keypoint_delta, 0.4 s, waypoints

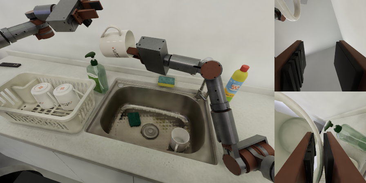R -24 230 476, -84 7 54, 32 87 38, 9. L -131 87 476, 94 -11 -34, 26 -42 87, 28. Base. Head 15 42. Camera 536, 0 68 74, 100 0 0

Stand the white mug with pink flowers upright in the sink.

R488643478521631465529602464 L500500500499502496501498504
